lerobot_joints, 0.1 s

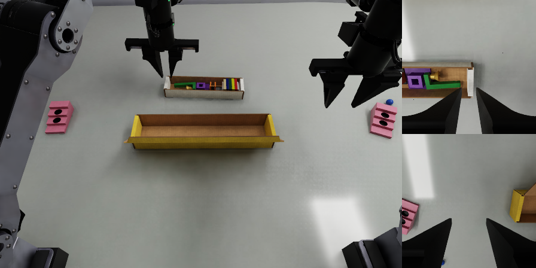R joints 6 89 62 -64 0 7, 258 -262 127, 1 0 -100, 1 100 0, 49. L joints -25 143 127 -73 -1 -22, 440 87 56, 1 0 -100, 6 100 0, 20. Camera -88 8 471, 62 -1 -78, -2 -100 0
{"right_j1.pos": 6.1, "right_j2.pos": 88.9, "right_j3.pos": 62.4, "right_j4.pos": -63.6, "right_j5.pos": 0.0, "right_j6.pos": 7.1, "right_grip.pos": 56, "left_j1.pos": -24.7, "left_j2.pos": 143.3, "left_j3.pos": 127.5, "left_j4.pos": -73.3, "left_j5.pos": -0.7, "left_j6.pos": -21.8, "left_grip.pos": 22}

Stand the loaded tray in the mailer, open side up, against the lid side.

{"right_j1.pos": 6.1, "right_j2.pos": 88.9, "right_j3.pos": 62.4, "right_j4.pos": -63.6, "right_j5.pos": 0.0, "right_j6.pos": 7.1, "right_grip.pos": 57, "left_j1.pos": -24.6, "left_j2.pos": 143.4, "left_j3.pos": 127.2, "left_j4.pos": -73.1, "left_j5.pos": -0.8, "left_j6.pos": -21.6, "left_grip.pos": 23}
